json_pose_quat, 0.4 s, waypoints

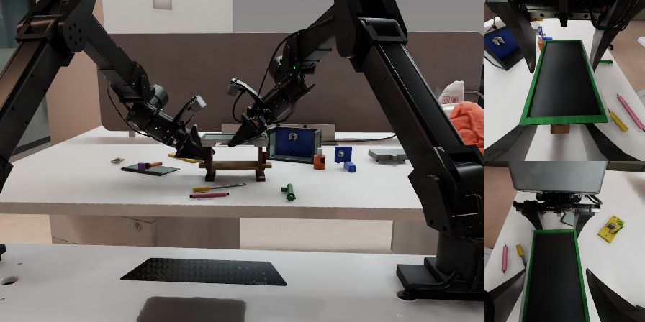R 468 2 91, 2 75 -66, 100 -2 0, 87. L 468 65 56, 3 -87 -50, -100 -3 -1, 56. Camera -474 -85 264, 97 8 -23, 8 -100 0
{"right": {"position": [0.468, 0.002, 0.091], "rotation": [0.288, -0.653, -0.636, -0.293], "gripper": 0.087}, "left": {"position": [0.468, 0.065, 0.056], "rotation": [0.346, 0.620, -0.603, 0.363], "gripper": 0.056}}

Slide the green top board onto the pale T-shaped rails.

{"right": {"position": [0.476, 0.002, 0.092], "rotation": [0.286, -0.654, -0.635, -0.296], "gripper": 0.086}, "left": {"rotation": [0.340, 0.619, -0.606, 0.367], "gripper": 0.015}}
